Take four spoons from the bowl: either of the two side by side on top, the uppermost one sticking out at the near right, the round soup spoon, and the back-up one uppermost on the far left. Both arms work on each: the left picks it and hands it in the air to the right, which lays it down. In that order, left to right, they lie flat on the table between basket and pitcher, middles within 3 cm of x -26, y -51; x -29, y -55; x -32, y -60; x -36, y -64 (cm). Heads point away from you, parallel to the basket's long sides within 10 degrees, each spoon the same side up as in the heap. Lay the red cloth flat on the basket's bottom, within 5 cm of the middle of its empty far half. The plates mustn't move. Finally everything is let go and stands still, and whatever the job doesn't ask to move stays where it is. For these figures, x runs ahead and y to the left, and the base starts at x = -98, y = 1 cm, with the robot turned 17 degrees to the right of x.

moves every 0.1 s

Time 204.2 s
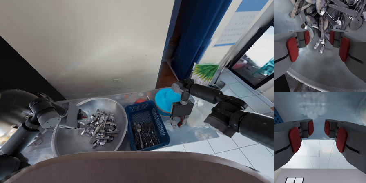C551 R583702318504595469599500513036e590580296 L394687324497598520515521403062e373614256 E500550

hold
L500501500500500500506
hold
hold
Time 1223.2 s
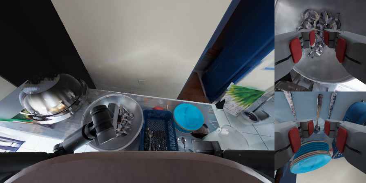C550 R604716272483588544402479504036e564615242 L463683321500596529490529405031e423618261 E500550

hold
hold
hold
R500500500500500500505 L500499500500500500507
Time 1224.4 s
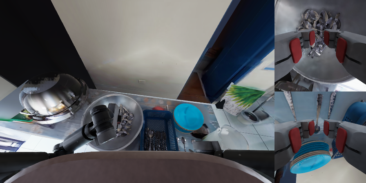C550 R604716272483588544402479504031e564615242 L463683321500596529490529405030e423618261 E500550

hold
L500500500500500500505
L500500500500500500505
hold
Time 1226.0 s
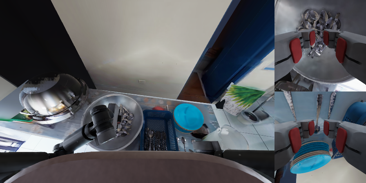C550 R604716272483588544402479504031e564615242 L463683321500596529490529405028e423618261 E500550

hold
hold
hold
L500500500500500500508
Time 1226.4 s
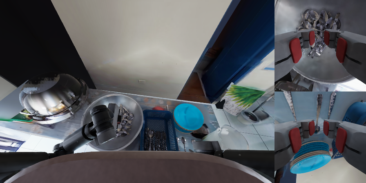C550 R604716272483588544402479504033e564615242 L463683321500596529490529405031e423618261 E500550

R500500500500500500505
hold
L500500500500500500506
R500500500500500501505
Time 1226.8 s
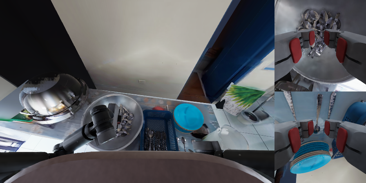C550 R604716272483588544402479504036e564615242 L463683321500596529490529405029e423618261 E500550

hold
hold
L500500500500500500507
R500500500500500500505
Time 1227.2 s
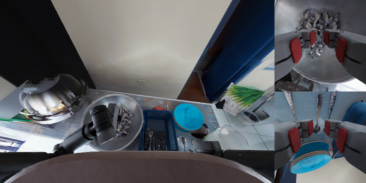C550 R604716272483588544402479504035e565615242 L463683321500596529490529405025e423618261 E500550

hold
L500499500500500500507
R500500500500500500506
hold
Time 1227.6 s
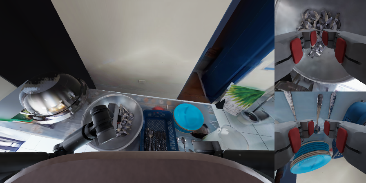C550 R604716272483588544402479504032e565615242 L463683321500596529490529405025e423618261 E500550

L500500500500500500505
R500499500500500500505 L500500500500500500505
hold
hold
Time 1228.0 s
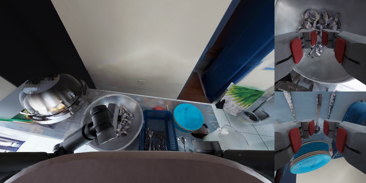C550 R604716272482588544402479504032e565615242 L463683321500596529490529405025e423618261 E500550

L500500500500500500506
hold
hold
hold
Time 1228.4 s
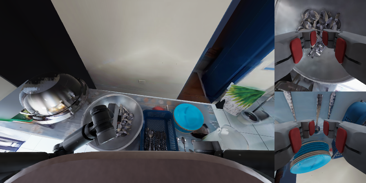C550 R604716272482588544402479504033e565615242 L463683321500596529490529405028e423618261 E500550

R500500500500500500506 L500500500500500500507
hold
hold
R500500500500500500506 L500500500500500500506
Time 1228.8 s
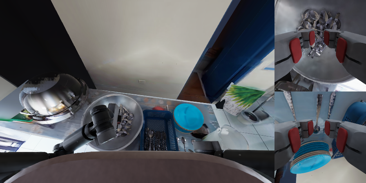C550 R604716272482588544402479504036e565615242 L463683321500596529490529405031e423618261 E500550

hold
hold
hold
L500499500500500500507
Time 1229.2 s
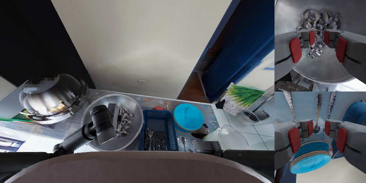C550 R604716272482588544402479504037e565615242 L463683321500596529490529405031e423618261 E500550

hold
hold
R500500500500500500505 L500500500500500500505
L500500500500500500506
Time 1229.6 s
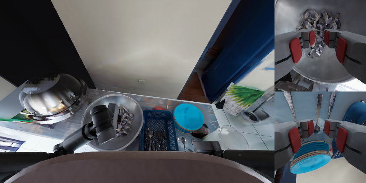C550 R604716272482588544402479504032e565615242 L463683321500596529490529405030e423618261 E500550

hold
R500500500500500500506
L500500500500500500507
hold
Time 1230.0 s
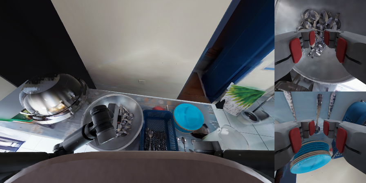C550 R604716272483588544402479504032e565615242 L463683321500596529490529405027e423618261 E500550

hold
hold
L500500500500500500506
hold
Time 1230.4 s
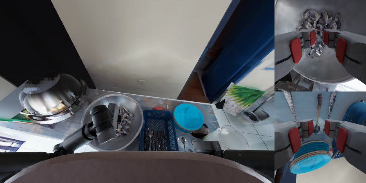C550 R604716272483588544402479504036e565615242 L463683321500596529490529405028e423618261 E500550

hold
L500500500500500500508
hold
hold
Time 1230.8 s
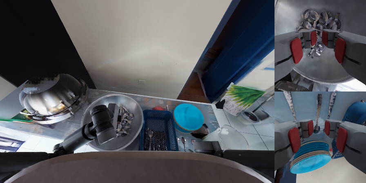C550 R604716272483588544402479504036e565615242 L463683321500596529490529405022e423618261 E500550

L500499500500500500506
L500500500500500500505
R500500501500500500505
R500500500
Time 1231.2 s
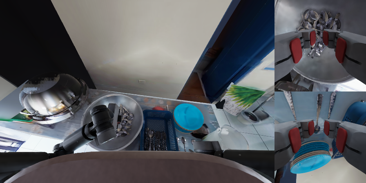C550 R604716272483588544402479504033e565615242 L463683321500596529490529405026e423618261 E500550

L500499500500500500506
R500500500500500500505
hold
L500500499500500500506
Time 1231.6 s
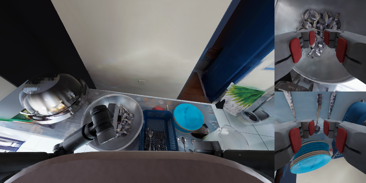C550 R604716272483588544402479504033e565615242 L463683321500596529490529405031e423618261 E500550

R500499500500500500505
hold
hold
L499500500500500500508
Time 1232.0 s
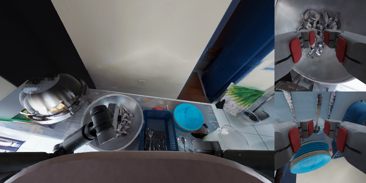C550 R604716272482588544402479504036e565615242 L463683321501596529490529405030e423618261 E500550

hold
hold
L500500500500500500506
R500500500500500500506
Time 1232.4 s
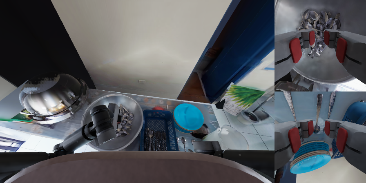C550 R604716272482588544402479504036e565615242 L463683321501596529490529405028e423618261 E500550

hold
hold
R500500500500500500506 L500500500500500500507
hold
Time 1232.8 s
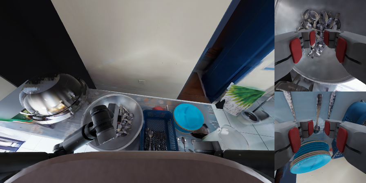C550 R604716272482588544402479504036e565615242 L463683321501596529490529405029e423618261 E500550

hold
R500500500500500500505 L500500500500500500507
hold
hold
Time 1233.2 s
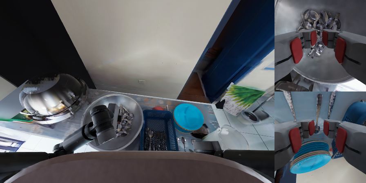C550 R604716272482588544402479504033e565615242 L463683321501596529490529405025e423618261 E500550

L500499500500500500506
hold
hold
hold
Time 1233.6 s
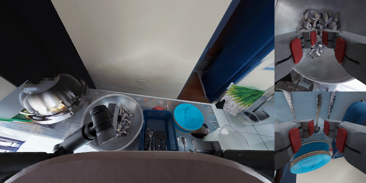C550 R604716272482588544402479504032e565615242 L463683321501596529490529405022e423618261 E500550

R500500500500500500505 L500500500500500500507
hold
hold
R500500500500500500506 L496504499500500500540
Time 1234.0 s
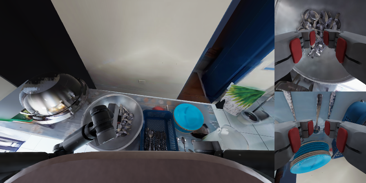C550 R604716272482588544402479504036e565615242 L463683320500596529490529405040e422618261 E500550

R500500500 L493509497500500500540
L491511496500501500524
R500500500500500500506 L491511497501501500511
R500500500 L493509497e499508484
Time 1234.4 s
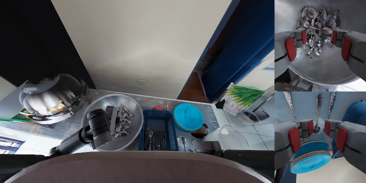C550 R604716272483588544402479504036e565615242 L460687319501595530489530405077e418621259 E500550

L493509496500501500500e501507482
L492511496
L490511496500501499507
L491511496
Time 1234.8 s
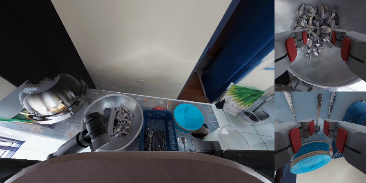C550 R604716272483588544402479504032e565615242 L456692318502595530487530406075e416624252 E500550

L493509497e501505483
L492508497501501500500e503505480
L492510495
L491512495500501500505
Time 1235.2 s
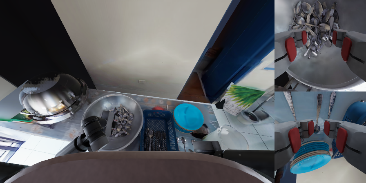C550 R604716272483588544402479504035e565615242 L453695317503595531486531406076e415626246 E500550

L491511496
L492509497e501503483
L493508497501500500500e503503480
R500499500500500500506 L494509496
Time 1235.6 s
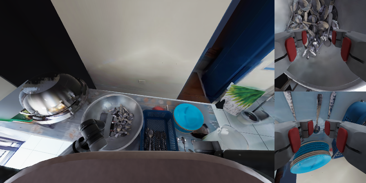C550 R604716272483588544402479504036e565615242 L450699315504595532485532406075e413627240 E500550

L493509496500501500500
L493508497
L494507498501501499500e501501484
L494506498e504501483
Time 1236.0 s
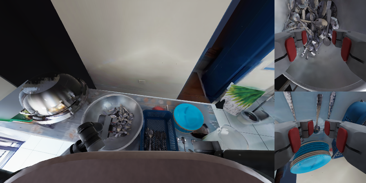C550 R604716272482588544402479504032e565615242 L447703314505594533484533407076e411628236 E500550

L496506496
L497505498
L496504499
L496504498
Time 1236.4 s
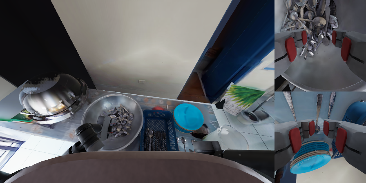C550 R604716272482588544402479504029e565615242 L446704314505594533484533407075e411629234 E500550

L497504498e504500491
L497503499500501500500e505499490
L497503498
L497503499
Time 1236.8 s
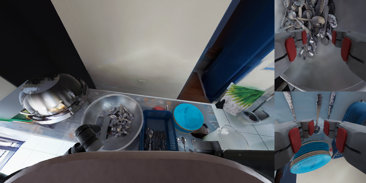C550 R604716272482588544402479504032e565615242 L445706313506594533483533407075e411628231 E500550

R500500500500500500505 L498503499
L498503499
L498502499
R500500500500500500507 L498502499e503499493
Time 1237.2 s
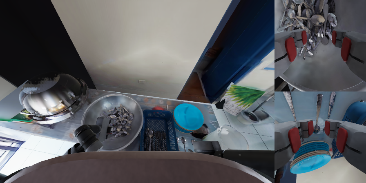C550 R604716272482588544402479504035e565615242 L444707313505594533483533407075e411629230 E500550

L499502499e503499493
L499502499
R500500500500500500507 L498501500501500500500
L498502499
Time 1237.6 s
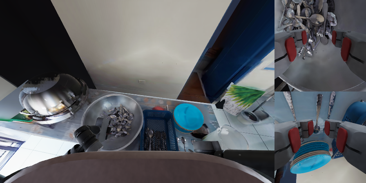C550 R604716272482588544402479504033e565615242 L443708313505594533483534407075e411629229 E500550

L498503498
R500500500500500500505 L499502499
L499501500
L498501499
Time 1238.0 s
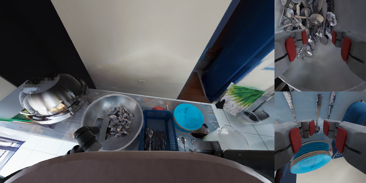C550 R604716272482588544402479504033e565615242 L443708313505594534483534408075e410629228 E500550

R500500500499500500505 L498501500
hold
hold
hold
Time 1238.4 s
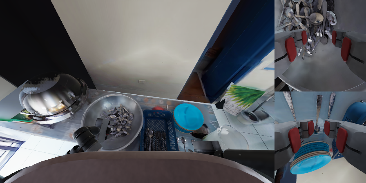C550 R604716271482588544402479504035e565615242 L443708313505594534483534408075e410629228 E500550

hold
hold
hold
R500500500500500500505
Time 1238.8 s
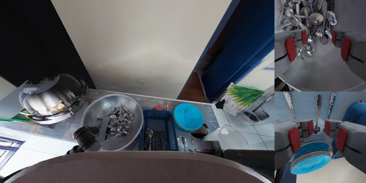C550 R604716271482588544402479504036e565615242 L443708313505594534483534408075e410629228 E500550

hold
hold
R500500500500500500506
hold
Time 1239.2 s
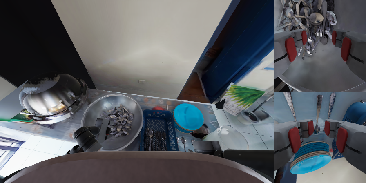C550 R604716271482588544402479504033e565615242 L443708313505594534483534408075e410629228 E500550

hold
R500499500500500500505
hold
hold
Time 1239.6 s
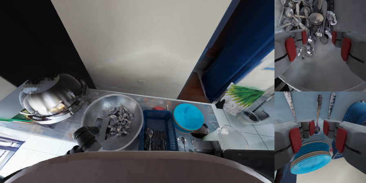C550 R604716271483588544402479504032e565615242 L443708313505594534483534408075e410629228 E500550

R500500500500500500505
hold
hold
hold
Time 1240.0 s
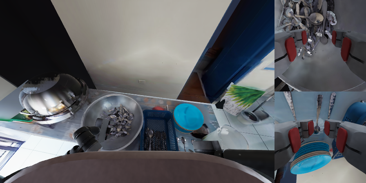C550 R604716271483588544402479504036e565615242 L443708313505594534483534408075e410629228 E500550

hold
hold
hold
hold
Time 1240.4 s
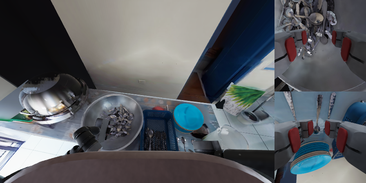C550 R604716271483588544402479504036e565615242 L443708313505594534483534408075e410629228 E500550

hold
hold
R500500500500500500505
hold
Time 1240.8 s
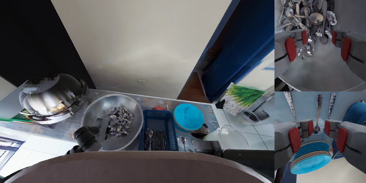C550 R604716271483588544402479504036e565615242 L443708313505594534483534408075e410629228 E500550

hold
R500500500500500500505
hold
hold
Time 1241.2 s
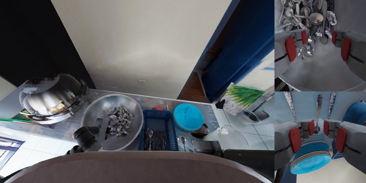C550 R604716271483588544402479504033e565615242 L443708313505594534483534408075e410629228 E500550

hold
hold
hold
hold
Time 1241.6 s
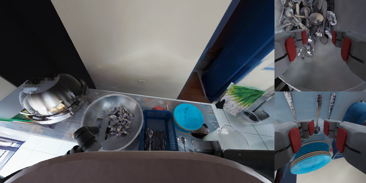C550 R604716271483588544402479504034e565615242 L443708313505594534483534408075e410629228 E500550

R500500500500500500506
hold
hold
R500500500500500500506
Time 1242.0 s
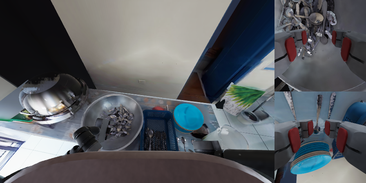C550 R604716271483588544402479504037e565615242 L443708313505594534483534408075e410629228 E500550

hold
hold
R500499500500500500505
hold
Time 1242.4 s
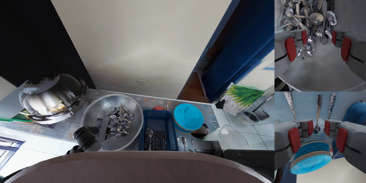C550 R604716271483588544402479504034e565615242 L443708313505594534483534408075e410629228 E500550

hold
hold
R500500500500500500505
hold
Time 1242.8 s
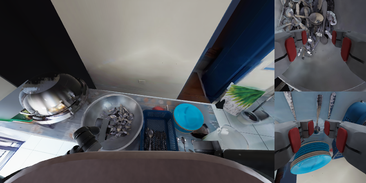C550 R604716271483588544402479504032e565615242 L443708313505594534483534408075e410629228 E500550

hold
R500500500500500500507
hold
hold
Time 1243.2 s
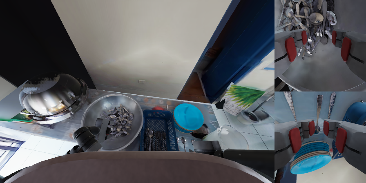C550 R604716271483588544402479504030e565615242 L443708313505594534483534408075e410629228 E500550

R500500500500500500505
hold
L501502502494501501500
L503504504489501502500
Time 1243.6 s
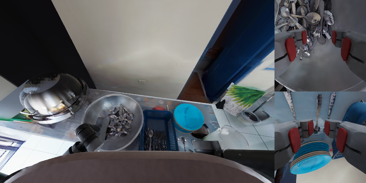C550 R604716271483588544402479504035e565615242 L442710312505596529482530406075e411628231 E500550

L504502509488500501500
L503503508488500502500
L502500507494500501500e499493530
R500500500500500500507 L502500506494500501500e495492529
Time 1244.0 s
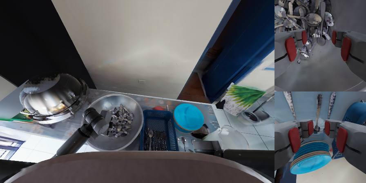C550 R604716271483588544402479504036e565615242 L444711315503599515482515403075e416625248 E500550

L500503504492500502500
L502500507493500501500
L502501505493500501500
L502501504493500501500e498484530
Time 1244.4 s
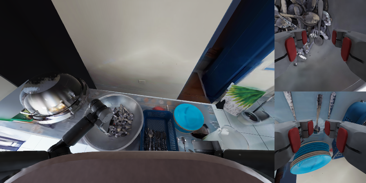C550 R604716271483588544402479504037e565615242 L444712316500600503481503402075e418619260 E500550

L502501504494500501500e496484529
L499501505495500502500
R500500500500500500506 L500501504495500501500
L501501503495500501500
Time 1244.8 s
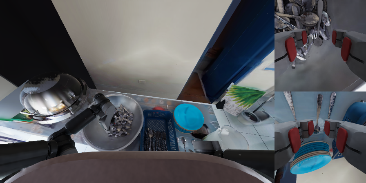C550 R604716271483588544402479504036e565615242 L444713317499600494482494402075e417613271 E500550

L501500503496500501500
R500499500500500500506 L502500503496500501500e498482520
L501501502496500501500e499479522
L500500504497501500500
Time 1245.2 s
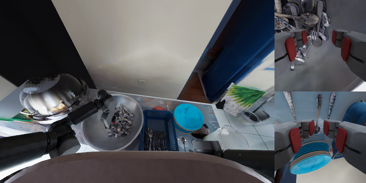C550 R604716271483588544402479504033e565615243 L445714318497599487482486403075e419603280 E500550

R500500500500500500505 L500500504497501500500
L501500503496500501500
L500500501495500502500e520453523
L500498504496500501500
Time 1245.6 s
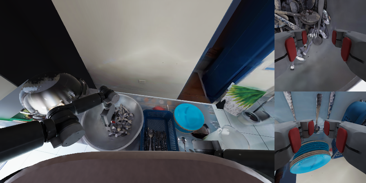C551 R607712274482588544402479503035e568613245 L447710320497598481482481403075e428586288 E500550

R501503500e499514501 L506502498498500499500e497498512
Re499515501 L500503503497500501500e493506510
R499496499 L500501501498500500500e492508511
R501496499500500499506 L500503503497500501500e493511511
